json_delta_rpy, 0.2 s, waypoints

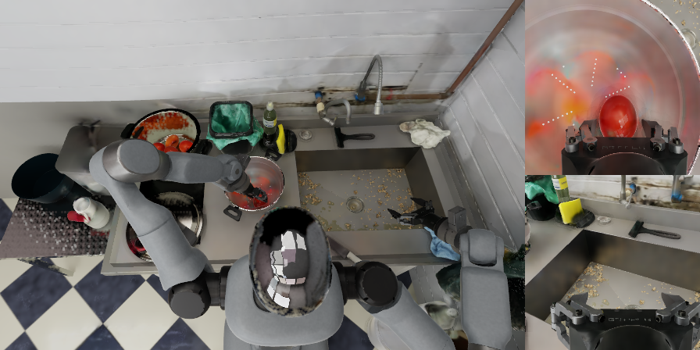R 299 -450 168, 73 34 -60, 40 -92 -4, 102. L 384 53 63, 7 -36 -93, -46 -84 29, 66. Camera -119 42 1150, 49 0 -87, -3 -100 -1

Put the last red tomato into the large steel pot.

{"left": {"position": {"x": 0.9, "y": -2.9, "z": -10.3}, "grip": 0.60}}
